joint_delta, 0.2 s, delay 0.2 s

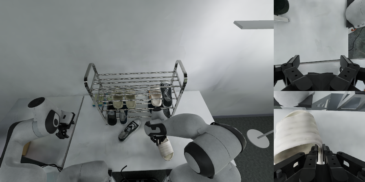R joints 16 -6 10 -159 10 126 148, 228 -164 105, -45 -8 -89, -10 99 -4, 9. L joints 10 -53 18 -151 13 99 67, 244 452 368, 1 -3 -100, -100 6 -1, 85. Camera -81 -4 1135, 65 1 -76, -1 -100 -2

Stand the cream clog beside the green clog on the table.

R489550486477546582520491
